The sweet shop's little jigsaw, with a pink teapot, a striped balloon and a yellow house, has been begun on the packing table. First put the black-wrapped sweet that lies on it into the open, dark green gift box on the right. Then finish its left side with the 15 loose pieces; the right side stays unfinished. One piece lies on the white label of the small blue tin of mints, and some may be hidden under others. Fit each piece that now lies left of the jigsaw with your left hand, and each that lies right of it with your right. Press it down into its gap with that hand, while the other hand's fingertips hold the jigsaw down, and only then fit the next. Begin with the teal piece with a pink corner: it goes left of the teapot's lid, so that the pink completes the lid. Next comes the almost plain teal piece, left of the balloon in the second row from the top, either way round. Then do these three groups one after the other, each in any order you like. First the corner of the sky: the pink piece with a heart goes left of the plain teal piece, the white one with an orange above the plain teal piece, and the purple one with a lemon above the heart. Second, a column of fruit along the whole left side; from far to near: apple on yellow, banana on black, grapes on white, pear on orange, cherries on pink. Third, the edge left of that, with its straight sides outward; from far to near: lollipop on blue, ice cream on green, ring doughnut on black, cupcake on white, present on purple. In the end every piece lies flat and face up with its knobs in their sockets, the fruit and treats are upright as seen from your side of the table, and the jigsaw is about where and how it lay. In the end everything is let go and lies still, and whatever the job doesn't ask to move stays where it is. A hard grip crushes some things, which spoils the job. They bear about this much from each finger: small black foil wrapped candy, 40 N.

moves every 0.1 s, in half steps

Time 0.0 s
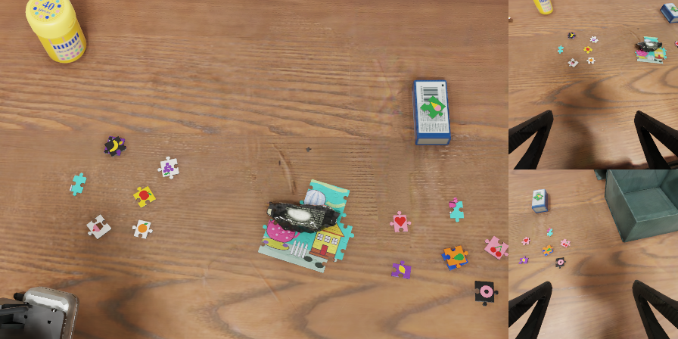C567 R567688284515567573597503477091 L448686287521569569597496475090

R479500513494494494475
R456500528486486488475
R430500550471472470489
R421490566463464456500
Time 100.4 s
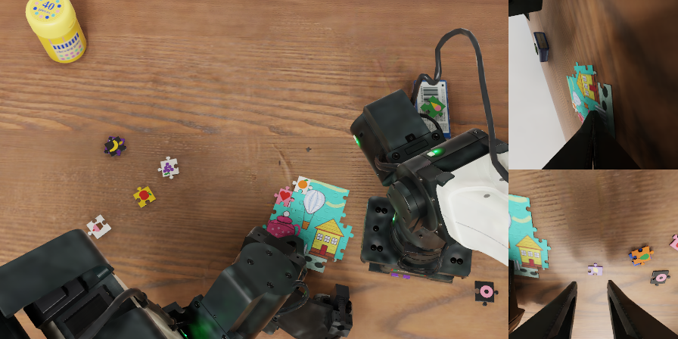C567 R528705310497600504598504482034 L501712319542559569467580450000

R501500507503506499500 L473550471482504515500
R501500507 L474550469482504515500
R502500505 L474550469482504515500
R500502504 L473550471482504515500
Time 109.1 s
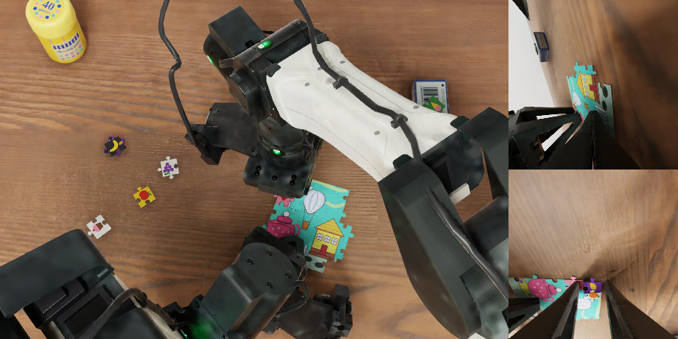C567 R498712336501600499531501595030 L501712319542559569467580450000

R496472507505500503500 L474550469482504515500
R495472518511500504500 L474550469482504515500
R494470531519500504500 L474550469482504515500
R496470528519500504500 L473550471482504515500
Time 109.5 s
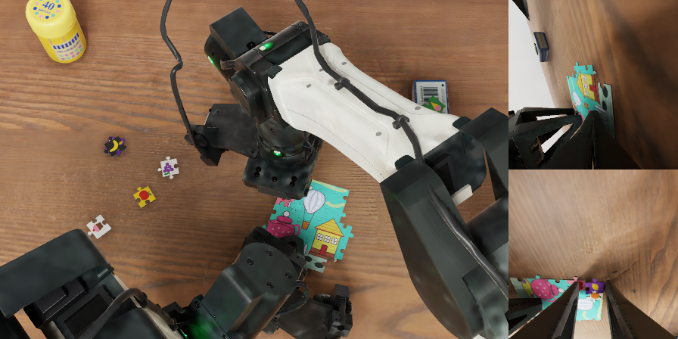C567 R498712336499600499531501595030 L501712319542559569467580450000

R497470526515500502500 L474550469482504515500
R501470519512502500500 L474550469482504515500
R500472521512502500500 L473550471482504515500
R500472521512502500500 L474550469482504515500
R500472521512502500500 L474550469482504515500
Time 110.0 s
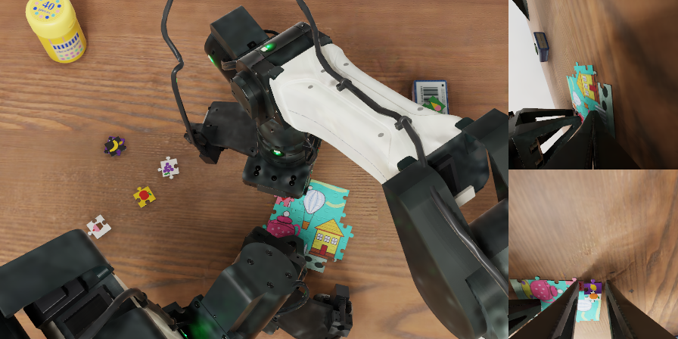C567 R497711337498600501531500595030 L501712319542559569467580450000

R501474519512502500500 L473550471482504515500
R500480516510502499500 L473550471482504515500
R499488513 L474550469482504515500
R498496508 L474550469482504515500
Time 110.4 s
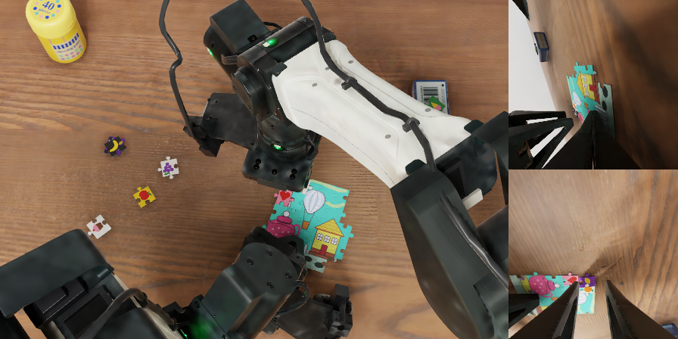C567 R498709338499600505531496595030 L501712319542559569467580450000

R497498505 L474550469482504515500
R495498504 L474550469482504515500
R495498504 L474550469482504515500
R495498504 L473550471482504515500
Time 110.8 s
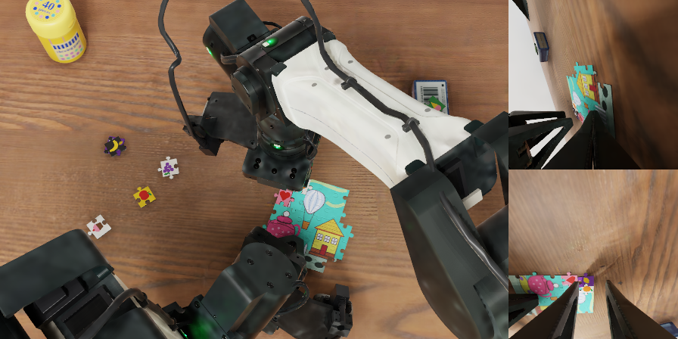C567 R498708339499600505531495595030 L501712319542559569467580450000

R496500502 L473550471482504515500
L474550469482504515500
L474550469482504515500
L474550469482504515500
R503502495498500499469 L473550471482504515500
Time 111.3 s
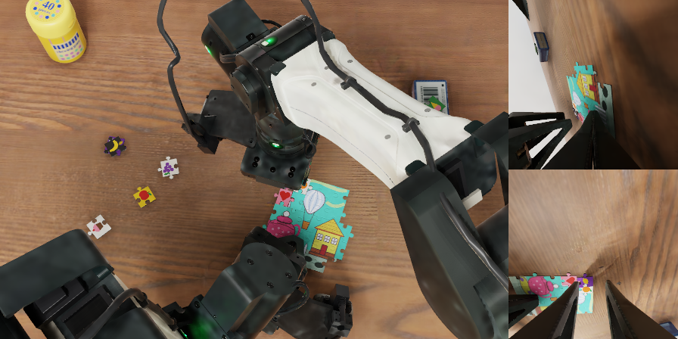C567 R497708339499600506531495595019 L501712319542559569467580450000

R508500491498500499469 L474550469482504515500
R508502491498500499491 L474550469482504515500
R508502491 L474550469482504515500
R509504489 L474550469482504515500
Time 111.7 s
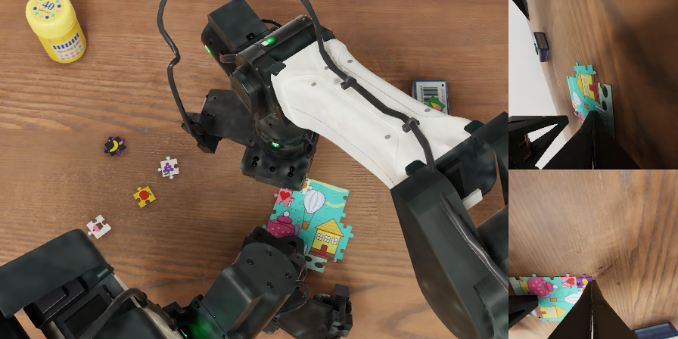C567 R497708339499600506531494595000 L501712319542559569467580450000

R510504487 L474550469482504515500
R510508487 L474550469482504515500
R512512484495500497500 L474550469482504515500
R514518480491500495500 L473550471482504515500
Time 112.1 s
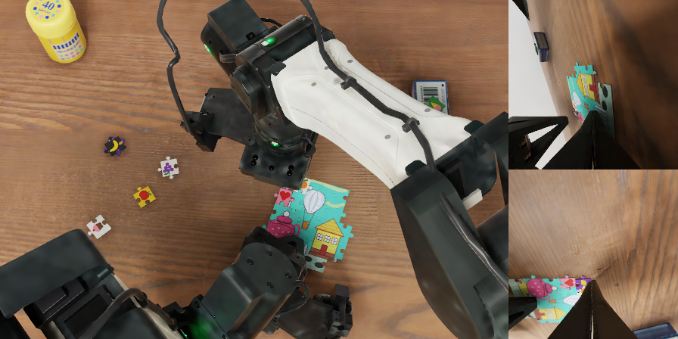C567 R497708340498600507531494595000 L501712319542559569467580450000

R515524478491500495500 L473550471482504515500
R515528478491500492500 L474550469482504515500
R516532477489500491500 L474550469482504515500
R516536477489500491500 L474550469482504515500
R517538478489500491500 L474550469482504515500
R517538478489500491500 L473550471482504515500
R517538478489500491500 L474550469482504515500
R517538478489500491500 L474550469482504515500
R518538476488500493500 L474550469482504515500
R517538478488500493500 L473550471482504515500
R513532482490500494500 L473550471482504515500
R507518492 L474550469482504515500
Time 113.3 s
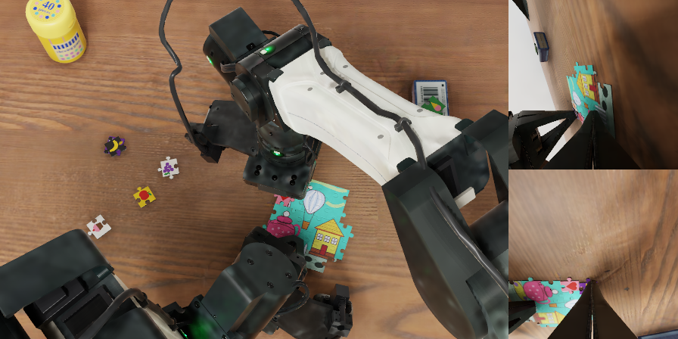C567 R498712338501600504531496595000 L501712319542559569467580450000

R505508496 L474550469482504515500
R505508496 L474550469482504515500
R498504496498500503500 L473550471482504515500
R489500496498500508500 L473550471482504515500
R487496495497500510500 L474550469482504515500
R483494493496500511500 L474550469482504515500
R482490495496500511500 L474550469482504515500
R484488496499500511500 L474550469482504515500
R481484496498500512500 L474550469482504515500
R481482496498500512500 L473550471482504515500
R481480496499500513500 L474550469482504515500
R480478498499500513500 L474550469482504515500
R482476499500500512500 L474550469482504515500
R484472500502500513500 L473550471482504515500
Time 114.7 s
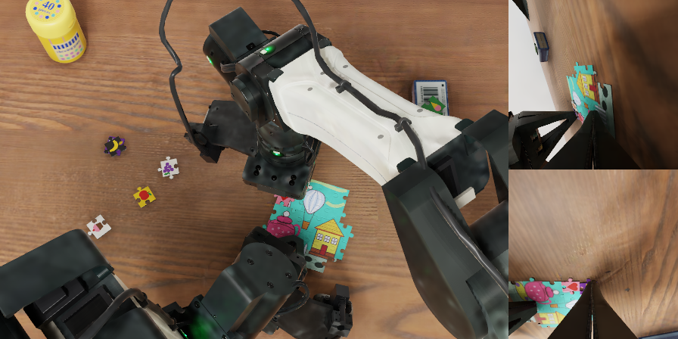C567 R498712338500600503531497595000 L501712319542559569467580450000

R483468502502500513500 L474550469482504515500
R483464502504500514500 L474550469482504515500
R497466498503500506500 L473550471482504515500
R510470494500500500500 L473550471482504515500
R509470496 L474550469482504515500
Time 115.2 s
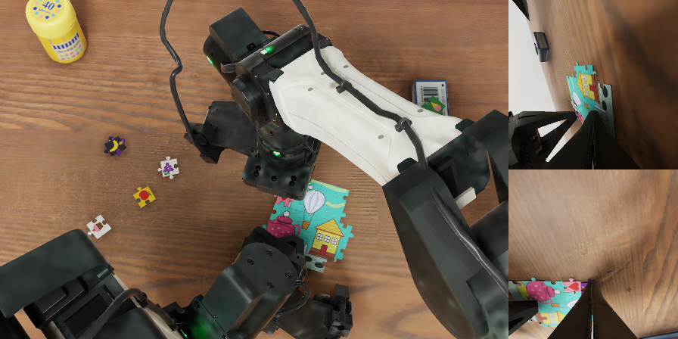C567 R498712337500600503531498595000 L501712319542559569467580450000

R507470499 L474550469482504515500
R503470502 L474550469482504515500
R502470504 L474550469482504515500
R502470504 L474550469482504515500
R502470504 L474550469482504515500
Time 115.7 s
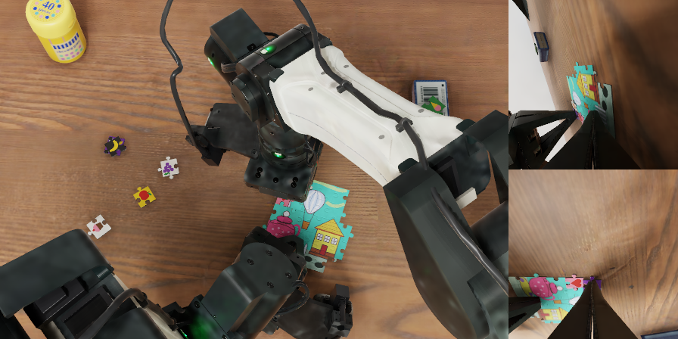C567 R499711336501600501531499595000 L501712319542559569467580450000

R501472507507500504500 L474550469482504515500
R500474509507500504500 L474550469482504515500
R498480508505500503500 L474550469482504515500
R499492506 L474550469482504515500
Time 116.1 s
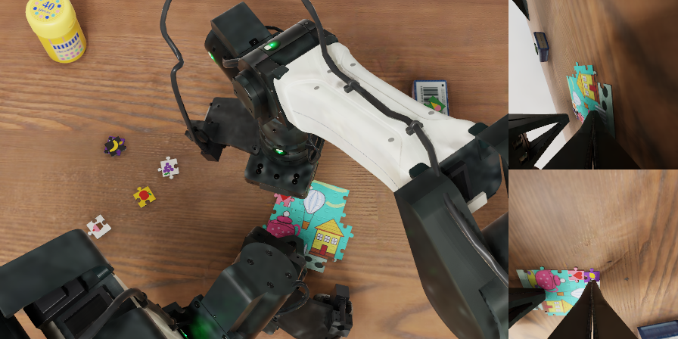C567 R498708336499600503531497595000 L501712319542559569467580450000

R498498503 L473550471482504515500
L473550471482504515500
L474550469482504515500
R498500503503500502500 L474550469482504515500
R496502507505500503500 L474550469482504515500
R500502504 L474550469482504515500
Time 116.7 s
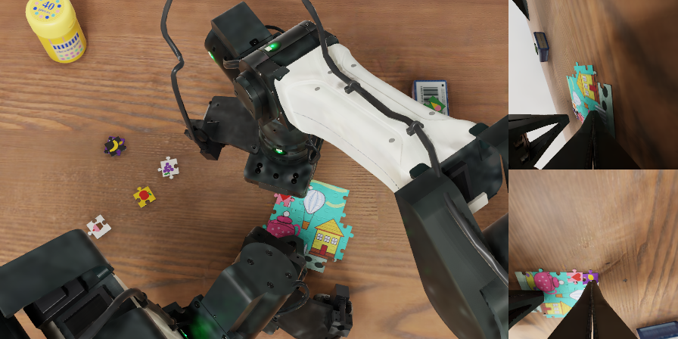C567 R498708337498600505531496595000 L501712319542559569467580450000

R502502501 L473550471482504515500
R501502498 L473550471482504515500
R500502500 L474550469482504515500
R501506498 L474550469482504515500
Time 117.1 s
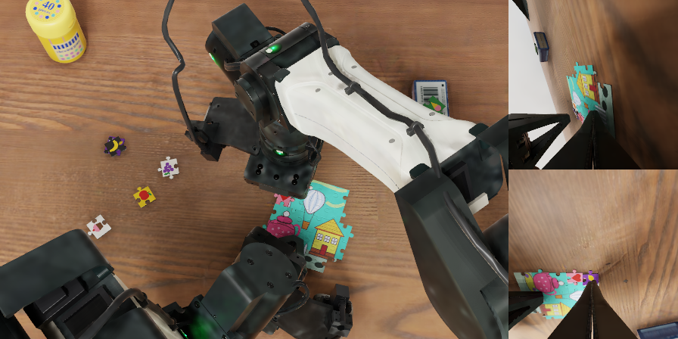C567 R498709337498600505531496595000 L501712319542559569467580450000

R503510499498500499500 L474550469482504515500
R505512496 L474550469482504515500
R502516497 L474550469482504515500
R503520495495500497500 L474550469482504515500
R504526493494500494500 L474550469482504515500
R504528493494500494500 L473550471482504515500
R504530493494500494500 L473550471482504515500
R506530494493500496500 L474550469482504515500
R506530494493500496500 L474550469482504515500
R506530494493500496500 L474550469482504515500
R504530493494500494500 L474550469482504515500
R504530493494500494500 L474550469482504515500
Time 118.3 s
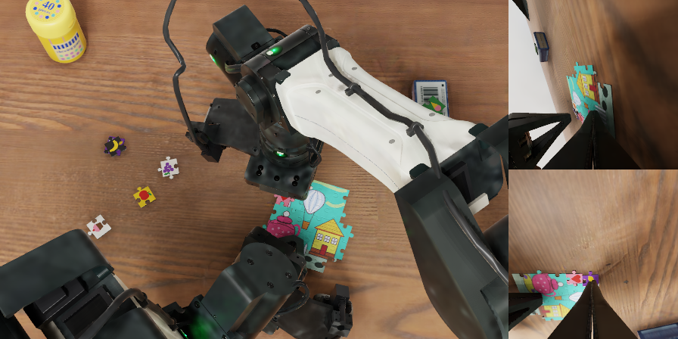C567 R498709337498600505531496595000 L501712319542559569467580450000

R504530493493500496500 L474550469482504515500
R505524496 L474550469482504515500
R501510498 L474550469482504515500
R500510500 L473550471482504515500
R500510500 L473550471482504515500
R500508500 L474550469482504515500
R498504503500500500500 L474550469482504515500
R497500505502500501500 L474550469482504515500
R495496509503500502500 L474550469482504515500
R495492509505500503500 L474550469482504515500
R495490509 L473550471482504515500
R495486509505500503500 L473550471482504515500
R494484510505500503500 L474550469482504515500
R494482510507500504500 L474550469482504515500
R493480512507500504500 L474550469482504515500
R493478512507500504500 L474550469482504515500
R493474512509500505500 L473550471482504515500
R492472514509500505500 L473550471482504515500
R492468514510500506500 L474550469482504515500
R491464516510500506500 L474550469482504515500
R498466508507500504500 L474550469482504515500
R504470500502500504500 L474550469482504515500
R503470502 L473550471482504515500
R501470503504500505500 L473550471482504515500
R502470505505500503500 L474550469482504515500
R502470505505500503500 L474550469482504515500
R502470505505500503500 L474550469482504515500
R502470505505500503500 L474550469482504515500
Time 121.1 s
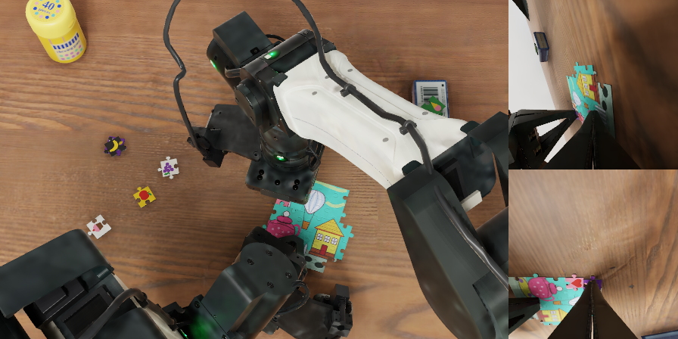C567 R499712336500600503531497595000 L501712319542559569467580450000

R502470505505500503500 L474550469482504515500
R499472506507500504500 L474550469482504515500
R499476506505500503500 L473550471482504515500
R499488502 L473550471482504515500
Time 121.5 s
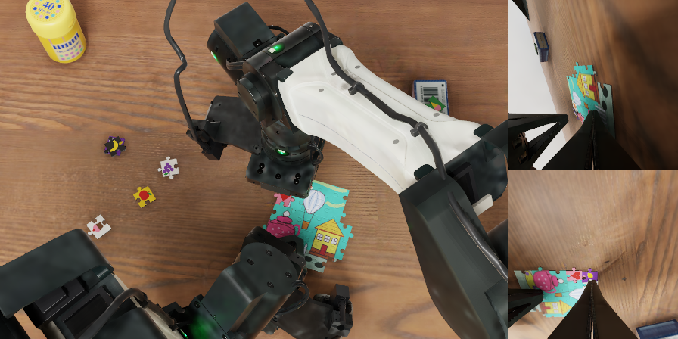C567 R498708337498600506531495595000 L501712319542559569467580450000

L474550469482504515500
R501504498 L474550469482504515500
R501504498 L474550469482504515500
R501504498 L474550469482504515500
R501504498 L474550469482504515500
R501504498 L474550469482504515500
R501504498 L474550469482504515500
R501504498 L474550469482504515500
R501504498 L474550469482504515500
R501504498 L474550469482504515500
R501504498 L474550469482504515500
R501504498 L474550469482504515500
L474550469482504515500
L473550471482504515500
L473550471482504515500
R497504501501500503500 L474550469482504515500
R496504502504500505500 L474550469482504515500
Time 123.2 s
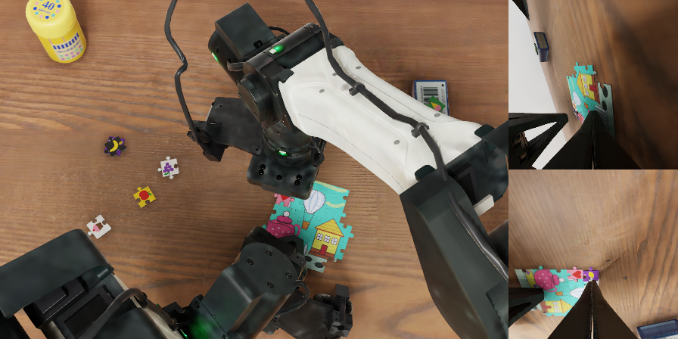C567 R499708336498600505531496595000 L501712319542559569467580450000

R496504502 L474550469482504515500
R497498505 L474550469482504515500
R494492506 L474550469482504515500
R494492506 L473550471482504515500
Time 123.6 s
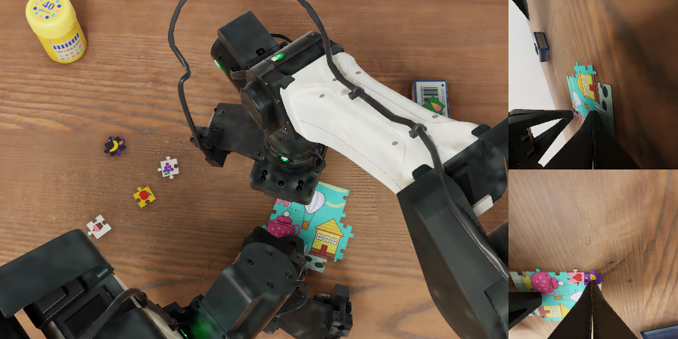C567 R499710336498600505531496595000 L501712319542559569467580450000

R496494507502500501500 L474550469482504515500
R496496507 L474550469482504515500
R497502505 L474550469482504515500
R495506504500500500500 L474550469482504515500
R497512501 L474550469482504515500
R499516502498500499500 L474550469482504515500
R498518499 L474550469482504515500
R500522500497500498500 L474550469482504515500
R500522500 L474550469482504515500
R500522500 L473550471482504515500
R500520500 L473550471482504515500
R500520500 L474550469482504515500
R498516499 L474550469482504515500
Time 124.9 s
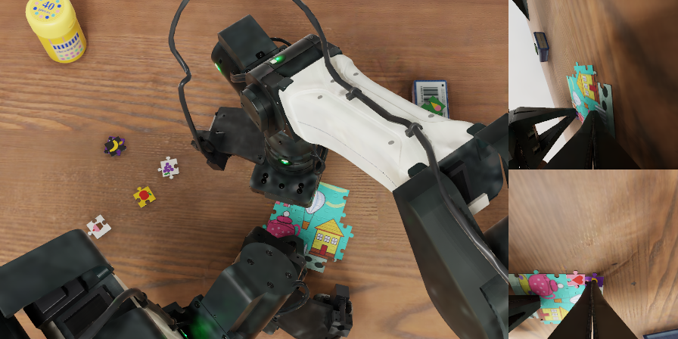C567 R500712335499600504531497595000 L501712319542559569467580450000

R499510502 L474550469482504515500
R499510502 L474550469482504515500
R499510502 L473550471482504515500
R498504503 L473550471482504515500
R497500505502500501500 L474550469482504515500
R498496508503500502500 L474550469482504515500
R496492511506500501500 L474550469482504515500
R496490511506500501500 L474550469482504515500
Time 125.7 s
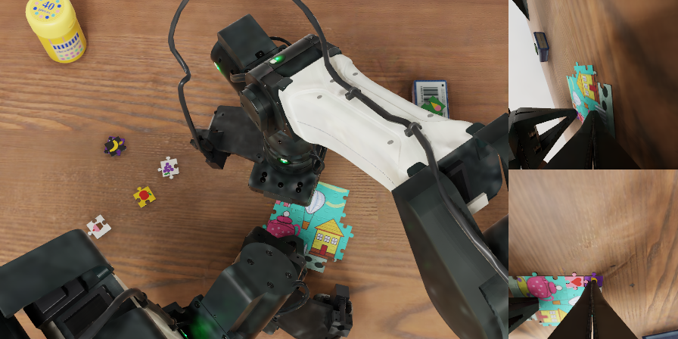C567 R499712336499600505531496595000 L501712319542559569467580450000

R496486507505500503500 L473550471482504515500
R496482507505500503500 L474550469482504515500
R496478507505500503500 L474550469482504515500
R496476507505500503500 L474550469482504515500
R496474507507500504500 L473550471482504515500
R495470509507500504500 L474550469482504515500
R495468509507500504500 L474550469482504515500
R495464509509500505500 L474550469482504515500
R494460510509500505500 L474550469482504515500
R500464504507500504500 L474550469482504515500
R504468498502500504500 L474550469482504515500
R504468498 L474550469482504515500
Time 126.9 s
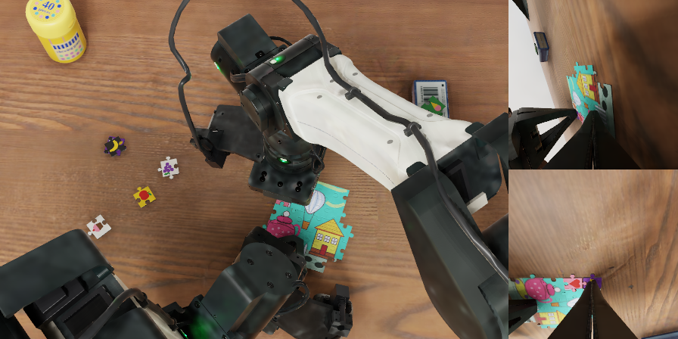C567 R499712337498600505531496595000 L501712319542559569467580450000

R503468499 L474550469482504515500
R500468500505500503500 L473550471482504515500
R500468500505500503500 L474550469482504515500
R498468499505500503500 L474550469482504515500
R498468499505500503500 L474550469482504515500
R498468499505500503500 L473550471482504515500
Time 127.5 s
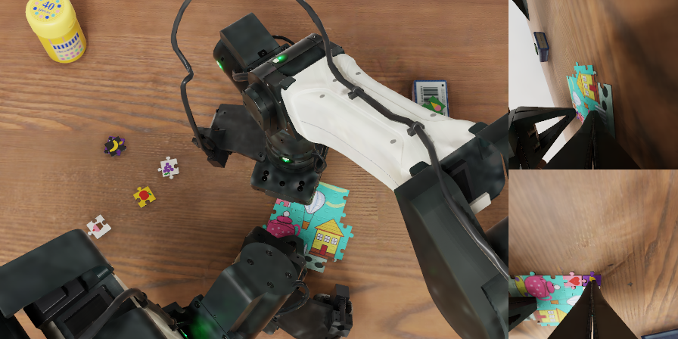C567 R500711336498600506531495595000 L501712319542559569467580450000

R497472501505500503500 L474550469482504515500
R497482501 L474550469482504515500
R499496497 L474550469482504515500
L473550471482504515500
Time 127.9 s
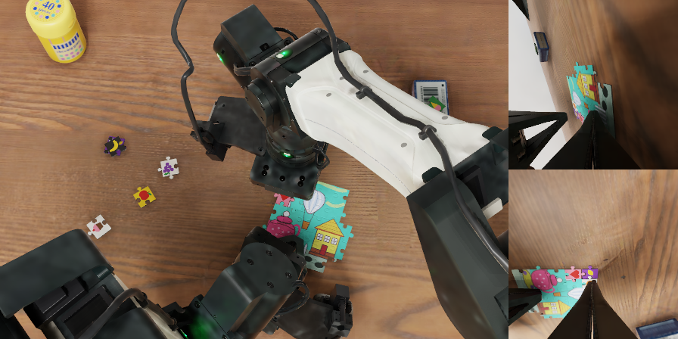C567 R499708337497600508531494595000 L501712319542559569467580450000

L474550469482504515500
L474550469482504515500
L474550469482504515500
R492508507503500506500 L474550469482504515500
R481514512507500511500 L474550469482504515500
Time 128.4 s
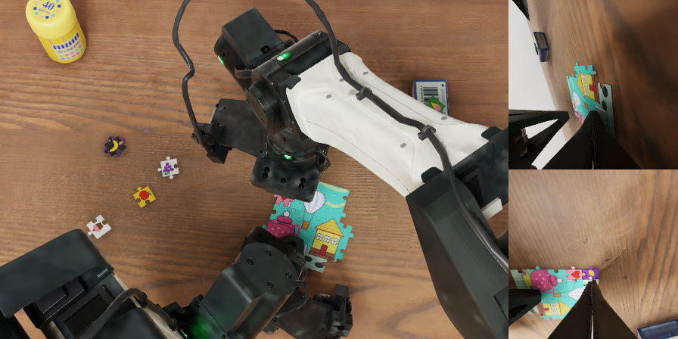C567 R499709337496600508531493595000 L501712319542559569467580450000

R485518510505500507500 L474550469482504515500
R491518500498500503500 L474550469482504515500
R495520497 L473550471482504515500
R495524497495500502500 L473550471482504515500
R496526495495500502500 L474550469482504515500
R496528495493500501500 L474550469482504515500
R497530494494500499500 L474550469482504515500
R496530495494500499500 L474550469482504515500
R506546485489500496500 L474550469482504515500
R514564476483500493500 L473550471482504515500
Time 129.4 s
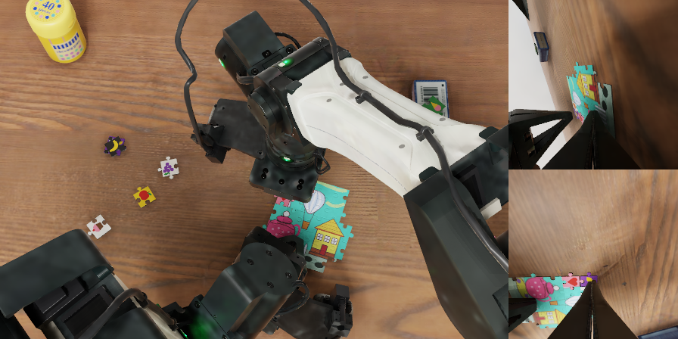C567 R499710337495599509531493595000 L501712319542559569467580450000

R524588458476500489500 L473550471482504515500
R531606446470500483500 L474550469482504515500
R525594452474500485500 L474550469482504515500
R523592455476500486500 L474550469482504515500
R523592455476500486500 L474550469482504515500
R525592456476500486500 L474550469482504515500
R525592456476500486500 L474550469482504515500
R525592456476500486500 L473550471482504515500
R525592456476500486500 L474550469482504515500
R525592456476500486500 L474550469482504515500
R510532483491500495500 L492508491494502503500
R496472507507500504500 L510466510507500492500
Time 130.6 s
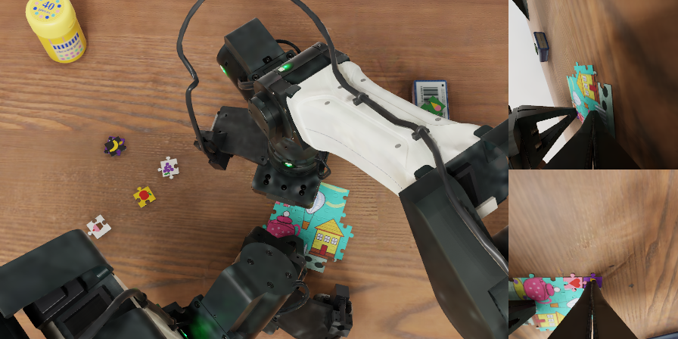C567 R499712336496600508531494595000 L500712319542560569467580450000

R495466509506500506500 L512460511508500491500
R494462510508500507500 L512458511508500491500
R504456505507496504500 L513458510507500488500
R518452496503490502500 L511462509506500490500
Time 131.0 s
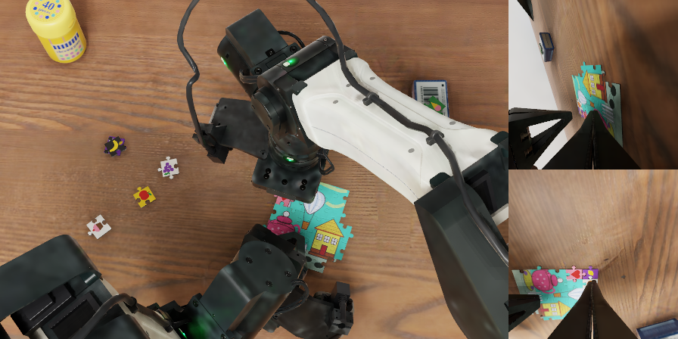C567 R500707336494599510531492595000 L501710319542558569468581451000

R559464473502476497500 L492454509504496493500
R597478458501466494500 L475440511502494492500
R622492447499456493540 L454442513498468492500
R623496450499450493540 L430460513491442492500
